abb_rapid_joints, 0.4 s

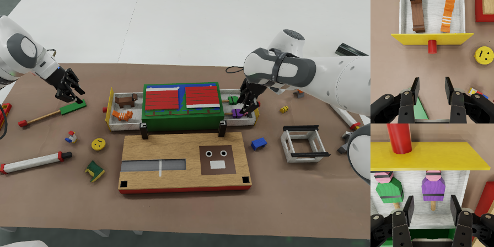R joints 6 21 6 -105 17 128 88, 617 -215 75, -3 26 -97, -100 -9 1, 54. L joints 13 11 -9 -111 -23 120 106, 598 421 129, 3 -37 -93, -100 -8 0, 45. Camera -2 -10 827, 57 2 -82, 4 -100 0
T_ROB_R: MoveAbsJ [6.0,20.8,5.7,-105.5,17.5,127.7,87.6], vmax, fine, tool0;
T_ROB_R: g_MoveTo 53.6;
T_ROB_L: MoveAbsJ [13.3,10.9,-9.0,-111.2,-23.4,119.6,106.1], vmax, fine, tool0;
T_ROB_L: g_MoveTo 44.6;

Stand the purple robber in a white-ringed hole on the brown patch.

T_ROB_R: MoveAbsJ [5.9,20.1,6.2,-106.9,17.2,129.0,88.3], vmax, fine, tool0;
T_ROB_R: g_MoveTo 53.4;
T_ROB_L: g_MoveTo 44.0;
